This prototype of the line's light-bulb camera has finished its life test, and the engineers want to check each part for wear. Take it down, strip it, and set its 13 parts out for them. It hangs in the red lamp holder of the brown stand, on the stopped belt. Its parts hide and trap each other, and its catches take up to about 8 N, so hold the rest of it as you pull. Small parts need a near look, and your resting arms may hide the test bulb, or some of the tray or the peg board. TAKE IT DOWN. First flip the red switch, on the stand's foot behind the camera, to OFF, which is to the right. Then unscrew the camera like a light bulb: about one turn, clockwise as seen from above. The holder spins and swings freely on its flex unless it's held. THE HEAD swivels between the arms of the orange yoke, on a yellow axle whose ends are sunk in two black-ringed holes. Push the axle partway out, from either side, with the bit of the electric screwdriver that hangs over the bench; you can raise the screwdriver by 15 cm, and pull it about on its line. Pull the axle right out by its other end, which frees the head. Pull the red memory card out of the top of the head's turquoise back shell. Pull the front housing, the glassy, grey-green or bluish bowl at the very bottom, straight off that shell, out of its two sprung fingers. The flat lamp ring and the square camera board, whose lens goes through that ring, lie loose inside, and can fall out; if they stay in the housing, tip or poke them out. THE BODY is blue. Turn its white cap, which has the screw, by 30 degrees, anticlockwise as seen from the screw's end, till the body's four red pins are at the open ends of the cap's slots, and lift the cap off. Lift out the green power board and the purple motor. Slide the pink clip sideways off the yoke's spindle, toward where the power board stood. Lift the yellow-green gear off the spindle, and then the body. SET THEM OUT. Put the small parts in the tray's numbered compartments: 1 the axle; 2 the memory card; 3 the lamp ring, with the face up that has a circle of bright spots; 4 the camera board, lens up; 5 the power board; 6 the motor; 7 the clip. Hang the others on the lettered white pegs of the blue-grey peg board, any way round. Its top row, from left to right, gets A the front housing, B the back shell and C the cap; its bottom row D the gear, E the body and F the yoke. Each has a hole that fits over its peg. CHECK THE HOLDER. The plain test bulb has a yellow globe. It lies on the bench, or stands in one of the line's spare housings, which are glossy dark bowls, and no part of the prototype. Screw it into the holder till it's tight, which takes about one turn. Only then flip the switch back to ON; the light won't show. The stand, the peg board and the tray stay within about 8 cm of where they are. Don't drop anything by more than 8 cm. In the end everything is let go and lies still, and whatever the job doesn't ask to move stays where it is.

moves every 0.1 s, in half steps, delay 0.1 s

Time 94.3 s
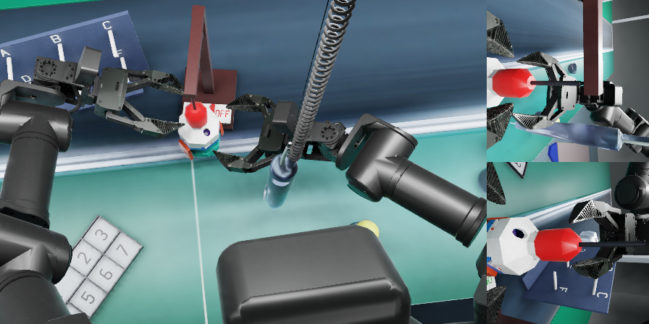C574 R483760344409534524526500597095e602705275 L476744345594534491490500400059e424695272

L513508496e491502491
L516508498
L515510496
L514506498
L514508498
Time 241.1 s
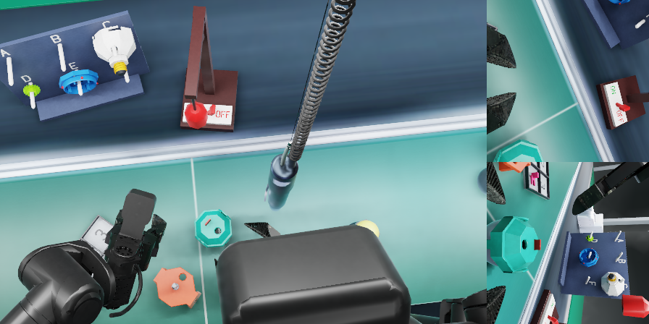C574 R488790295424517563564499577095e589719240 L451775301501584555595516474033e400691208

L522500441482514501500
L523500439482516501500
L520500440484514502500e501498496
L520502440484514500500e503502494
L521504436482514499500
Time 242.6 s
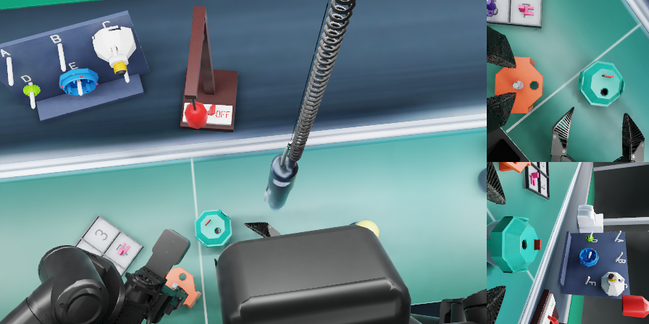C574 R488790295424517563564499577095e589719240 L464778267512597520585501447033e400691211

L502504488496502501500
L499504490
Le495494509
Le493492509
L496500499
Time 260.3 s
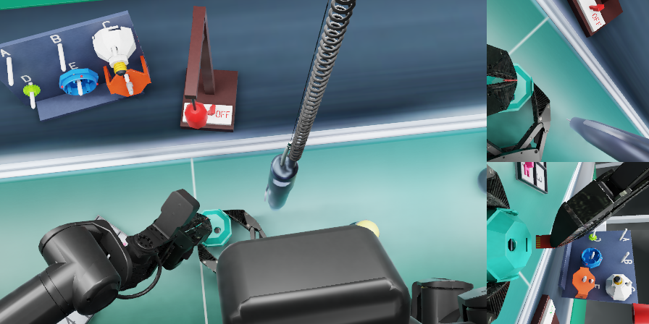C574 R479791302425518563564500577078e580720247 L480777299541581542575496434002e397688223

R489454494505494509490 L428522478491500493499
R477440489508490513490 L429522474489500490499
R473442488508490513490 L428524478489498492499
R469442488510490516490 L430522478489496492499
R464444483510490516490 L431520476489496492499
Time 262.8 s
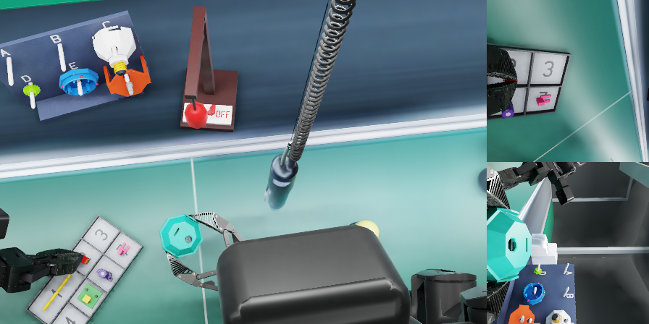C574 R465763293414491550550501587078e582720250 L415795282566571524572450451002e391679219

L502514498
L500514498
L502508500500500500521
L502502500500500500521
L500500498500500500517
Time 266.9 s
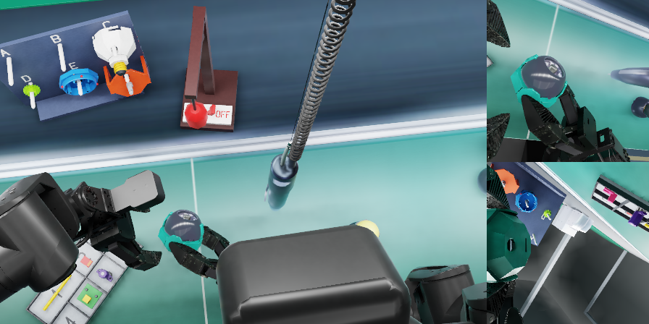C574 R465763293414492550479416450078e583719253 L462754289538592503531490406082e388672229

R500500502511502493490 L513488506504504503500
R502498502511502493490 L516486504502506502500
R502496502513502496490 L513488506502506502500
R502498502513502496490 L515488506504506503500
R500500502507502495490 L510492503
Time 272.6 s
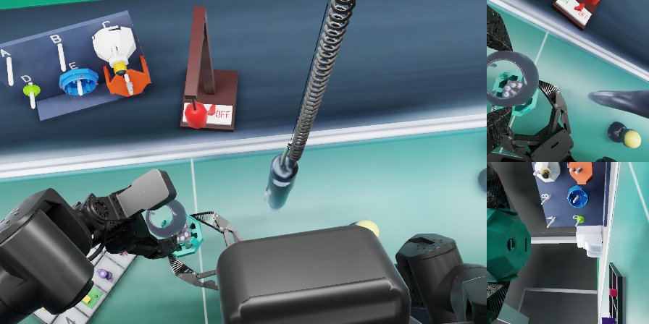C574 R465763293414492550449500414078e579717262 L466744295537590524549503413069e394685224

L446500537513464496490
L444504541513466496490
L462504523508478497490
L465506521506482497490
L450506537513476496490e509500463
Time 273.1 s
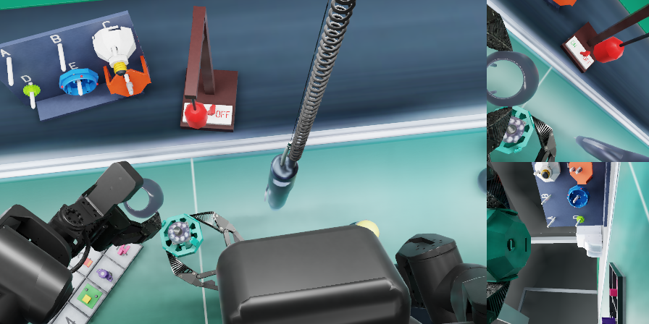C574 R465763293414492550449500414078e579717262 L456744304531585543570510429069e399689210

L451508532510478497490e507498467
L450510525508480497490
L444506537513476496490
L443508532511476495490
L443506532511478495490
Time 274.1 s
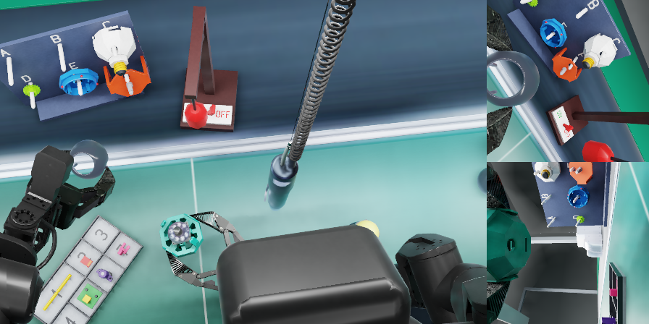C574 R465763293414492550449500414078e579717262 L430744322517570570591516462069e408694197

L437504530515478496490
L435502531515478494490
L442500528515480494490
L441498530515478494490
L437498534517476494490
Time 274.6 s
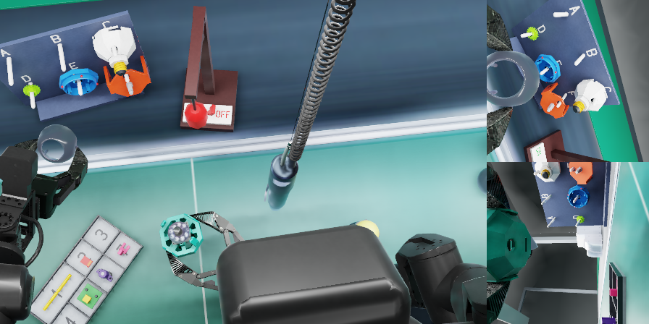C574 R465763293414492550449500414078e579717262 L413745331505557582598515484069e416701195

L449496529515480496490
L454500528515478494490
L444496537519474491490
L464500523513484494490
L468500526513482494490
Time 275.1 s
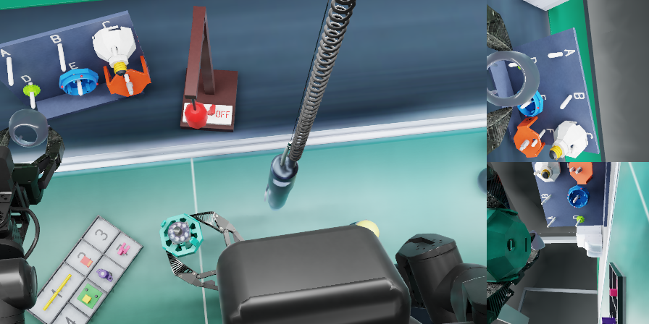C574 R465763293414491550449500414078e579717262 L399744339490545589599510506069e424708199

L461500531517474492490
L474504525513482494490
L485504524511484495490
L482502526513478496490
L490504525513480494490
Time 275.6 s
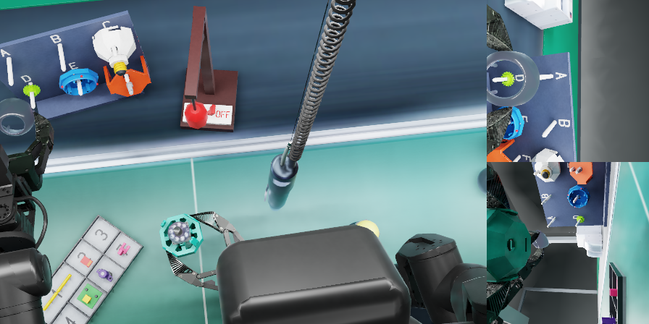C574 R465763293414491550449500414078e579717262 L392744345476534591597504525069e431714204

L496504516507490495490
L496504514
L494502513e479494509
L496504516e477494509
L494504513
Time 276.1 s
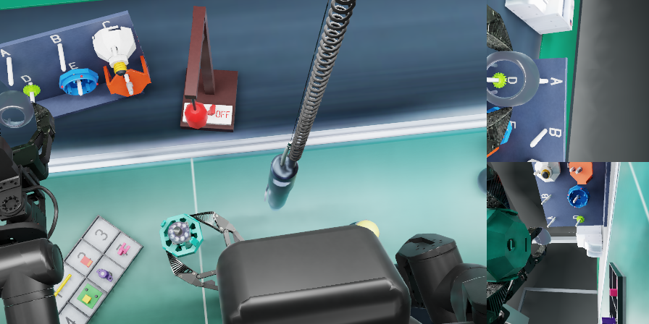C574 R465763293414491550449500414078e579717262 L390745349471531590595499531069e434716208

L496504514
L496502516
L496502512
L497500506
hold
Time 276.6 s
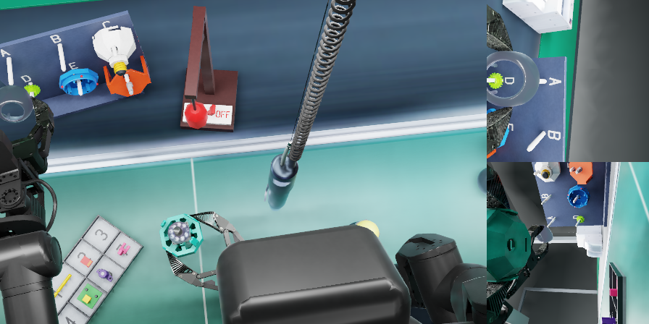C574 R465763293414491550449500414078e579717262 L389746352470531590595499531069e432716211

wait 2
L499500506500502502490
L496500512500504502490
L496500512
L496502512
L498504514
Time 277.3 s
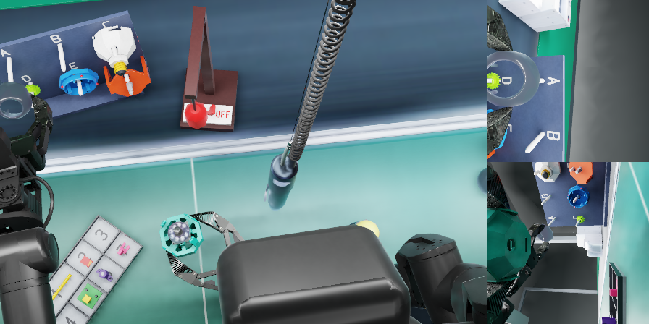C574 R465763293414491550449500414078e579717262 L389746354472531591596500530069e431716213

L496502512
L496502512
L496504512
L496504512
L496504512
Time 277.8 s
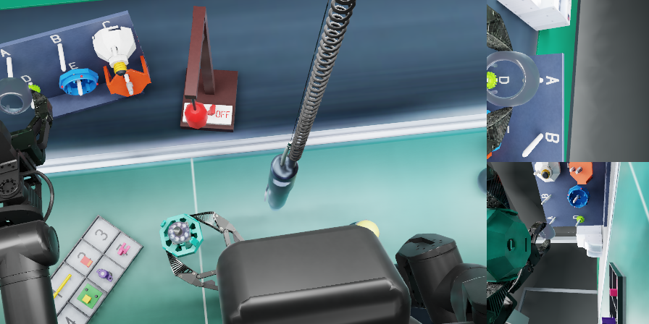C574 R465763293414491550449500414078e579717262 L388747357472531591596500530069e431716216

L496504514
L496504512
L496502512
L496504512
L496504512
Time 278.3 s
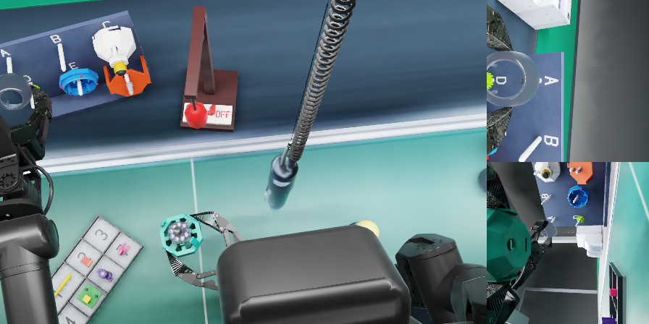C574 R465763293414491550449500414078e579717262 L387748360472531591596500530069e430717219

L496504512
L496504514
L496504512
L496504512
L496504512
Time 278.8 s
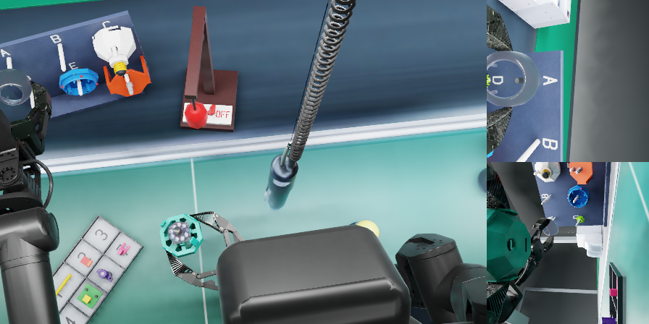C574 R465763293414491550449500414078e579717262 L386750363472531591596500530069e430717222

L496502512
L496504512
L496504514
L498504512
L496502512
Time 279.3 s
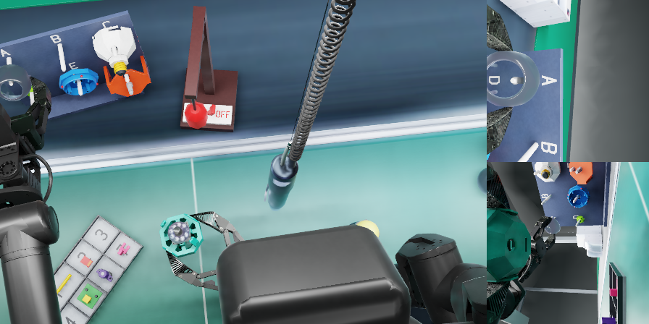C574 R465763293414491550449500414078e579717262 L385751366472531591596500530069e430717225

L496504512
L496504512
L496504512
L496504512
L496504512
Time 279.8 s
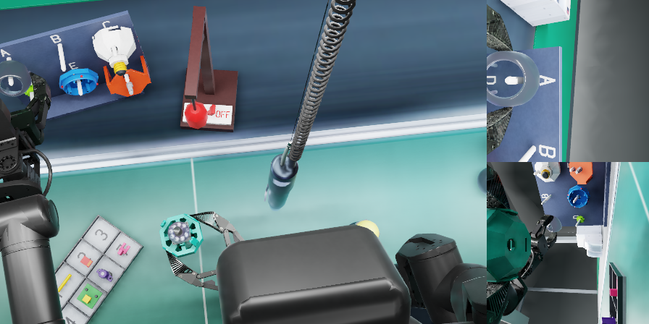C574 R465763293414491550449500414078e579717262 L384752369472531591596500530069e429716229

L498504512
L496504514
L498504512
L499502506
hold
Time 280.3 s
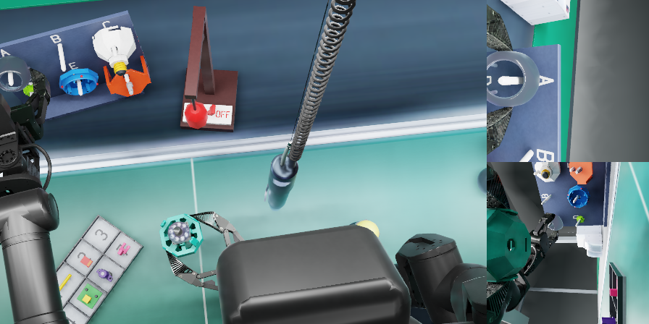C574 R465763293414491550449500414078e579717262 L383753371472531591596501530069e429716232

hold
hold
L500500500502502500527
L500500500502502500527
L498504498500500500523
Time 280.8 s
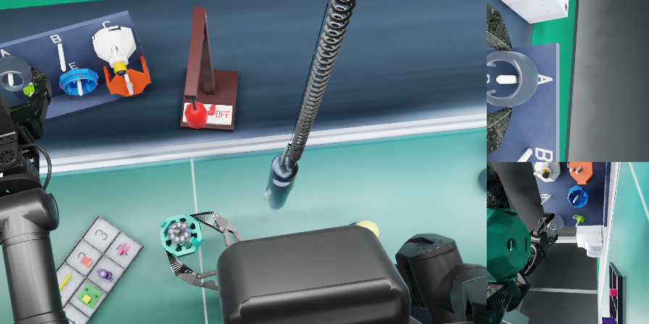C574 R465763293414491550449500414078e579717262 L384753372472530591596500529077e429716232

L500502500500500500511
hold
hold
hold
hold
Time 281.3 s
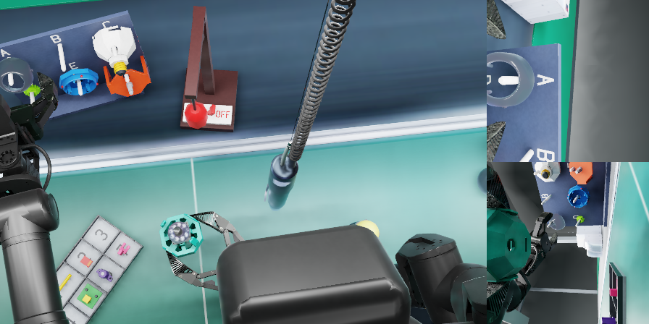C574 R465763293414491550449500414078e579717262 L384753371472531591596500529096e429716231

L507494479
L512488459
L513490447
L514490445
L519494450490512503500
L523498453483526506500
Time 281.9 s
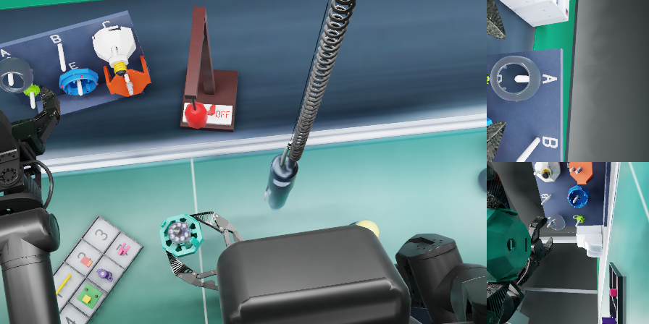C574 R465763293414491550449500414078e579717262 L388750362474532591596501527096e429716221

L526490455483530508489
L537498455479530507489
L549500454479532507483
L555498455479530509487
L559502456479528507484
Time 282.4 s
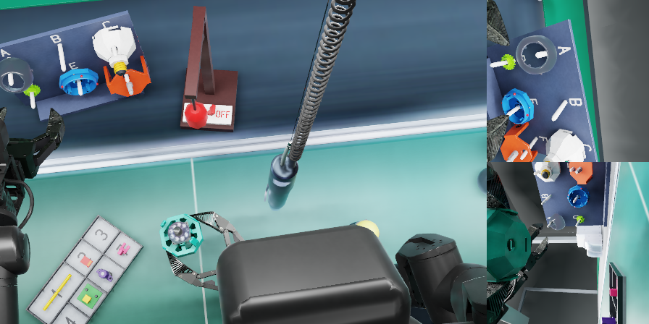C574 R465763293414491550449500414078e579717262 L398749351497547588600509499082e417708211

L562500458481528505489
L541502469487518504493
L544502472487518504489
L558504464483522504491
L551500469485520504493
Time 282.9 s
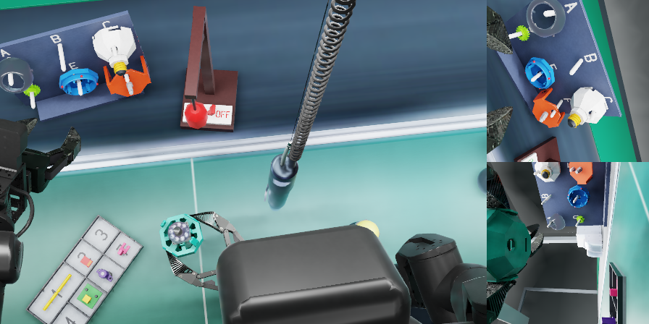C574 R465763293414491550449500414078e579717262 L411750342512560579597511477065e409701207

L551502467485518504488
L558504462485522504490e484482502
L555502465487522504493
L554502463485520504500
L558502458485522504500
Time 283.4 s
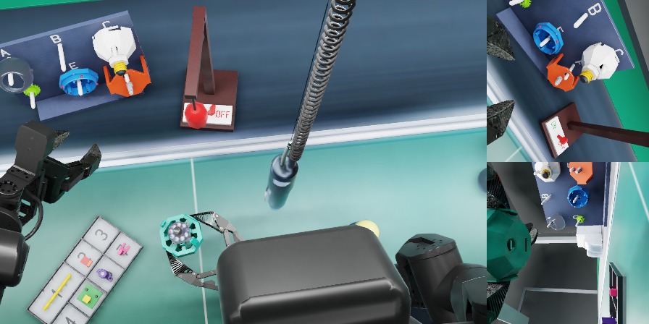C574 R465763293414491550449500414078e579717262 L425750333523570568591511459053e404695208

L556500461487520504500
L555502455486520502500
L557498453488524502500
L551498457489522505500
L551502451487522504500
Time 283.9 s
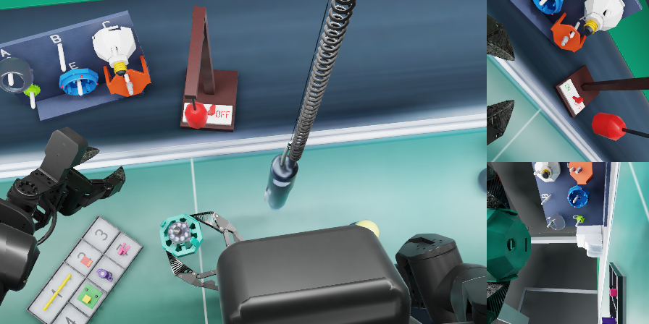C574 R465763293414491550449500414078e579717262 L439750322532578554581507441053e399689210

L554500447488526502500
L547498454492524503500
L545500450492524503500
L548500442490528503500
L537500453492524503500
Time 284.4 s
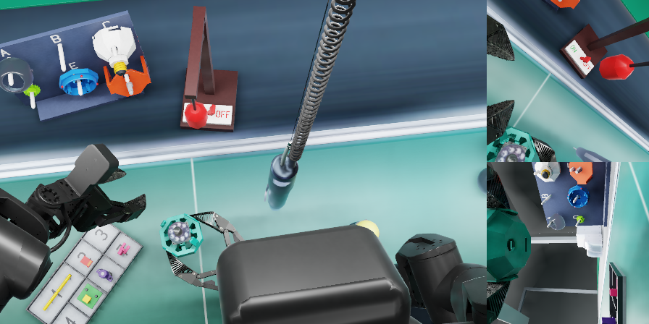C574 R465763293414491550449500414078e579717262 L451750309540583538566503425053e394682213

L535502452491526505500
L537502449491528505500e485476518
L529498464494522503500e492484513
L525498469494520503500
L520498471495520503500
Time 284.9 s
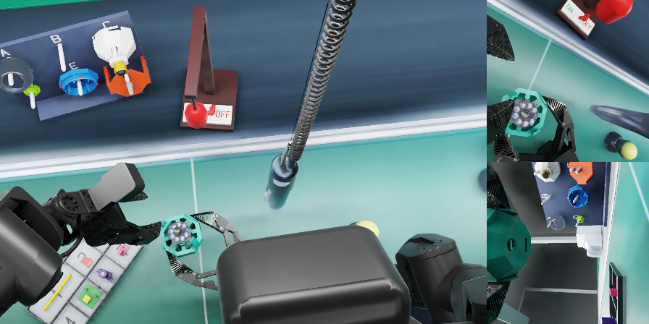C574 R465763293414491550449500414078e579717262 L460751298544587523548499412053e390676217

L520498474495520503500
L515500478495516503500
L512498486498514502500
L510500485498512502500
L508500487497512504500
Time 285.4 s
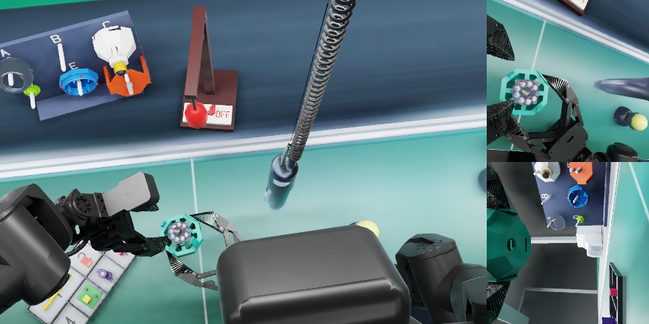C574 R465763293414491550449500414078e579717262 L463751293544589514535497407053e389673221

L510498487495512503500
L510498489498510502500
L511498491498510502500
L507500491498508502500
L504498499
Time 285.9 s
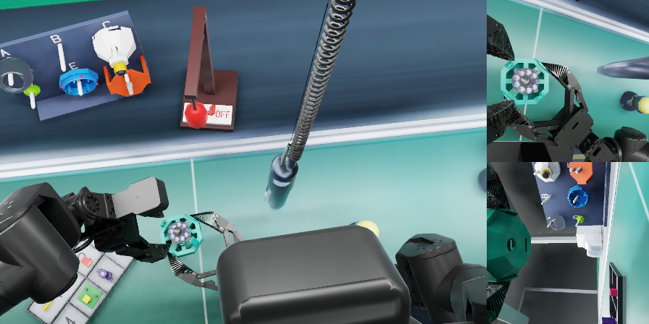C574 R465763293414491550449500414078e579717262 L465751289543590507526495404053e389673224

hold
hold
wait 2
L512518500498500498500
L522536501
L520526499497500495500
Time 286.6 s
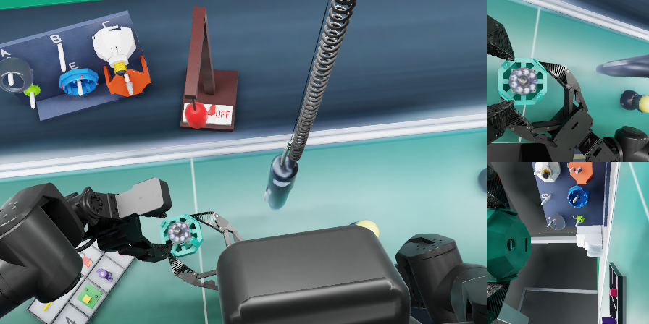C574 R465763293414491550449500414078e579717262 L467753289543590506525495403053e389675225

L514522500
L512526504
L514524500
L508512501500500500479
L504502503500500500479
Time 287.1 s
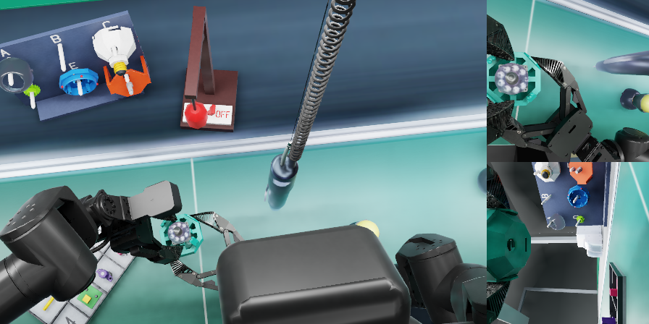C574 R465763293414491550449500414078e579717262 L470759289545589505525493403050e392681226

L502500502500500500484
L502500500500500500493
L500500500500500500493
L500500500500500500494
L498490500500500500504
L498478502500500500490
L496472501
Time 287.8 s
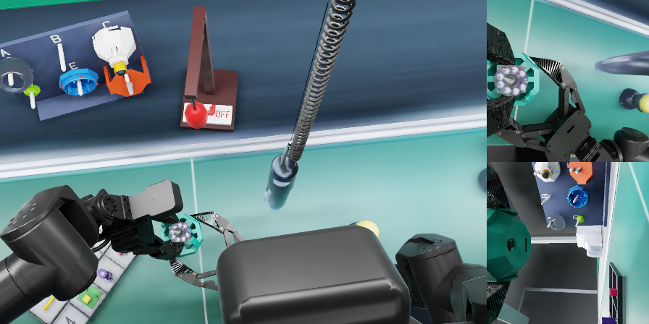C574 R465763293414491550449500414078e579717262 L471758289545589505525493403039e392681226

L497472504502500500504
L497482504
L498494502
hold
hold
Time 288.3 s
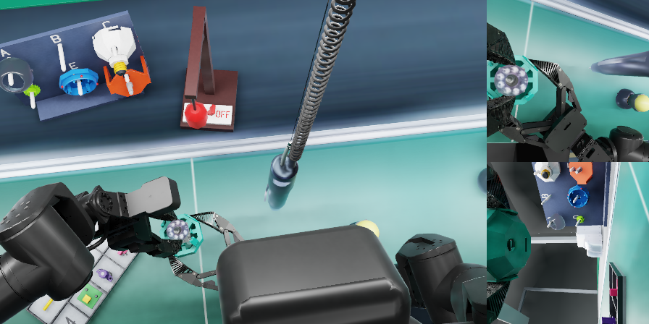C574 R465763293414491550449500414078e579717262 L470754290545589505525494403039e391678226

hold
L471506492497504504500
L442512484495506507500
L426516484495506509500
L429532488495504509500
R503498506 L428548492495502509500
L440546496497504506500
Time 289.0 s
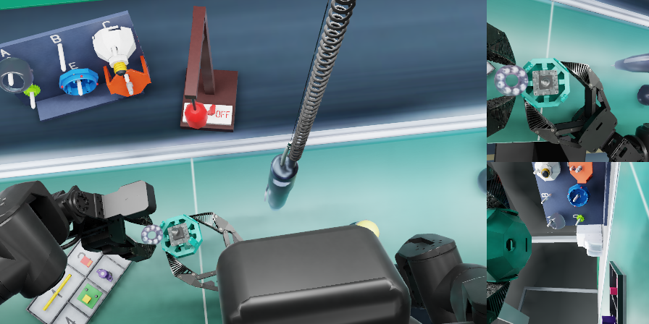C574 R465763293414491550450500414078e579717262 L457758288540592501520492402039e387668224

L443550500
L451556505
L454558508500498502500
L456558512502498500500
L454556514
